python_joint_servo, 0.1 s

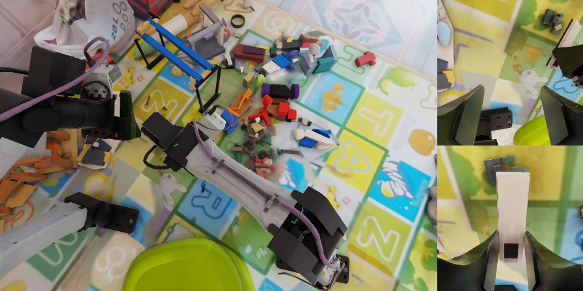R joints 63 123 100 -52 18 90, 229 107 71, 38 7 -92, -44 -86 -25, 30. L joints -8 66 63 -62 8 -12, 226 250 187, 40 -19 -90, 0 -98 21, 71. Camera 95 -19 697, 26 6 -96, 21 -98 0
right.servo_j([1.108, 2.151, 1.740, -0.911, 0.314, 1.575])
right.gripper.move(0.030)
left.servo_j([-0.131, 1.148, 1.101, -1.079, 0.135, -0.209])
left.gripper.move(0.071)

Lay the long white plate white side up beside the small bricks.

right.servo_j([1.124, 2.339, 1.939, -1.224, 0.373, 1.661])
right.gripper.move(0.020)
left.servo_j([-0.195, 1.154, 1.111, -1.165, -0.077, -0.205])
left.gripper.move(0.072)
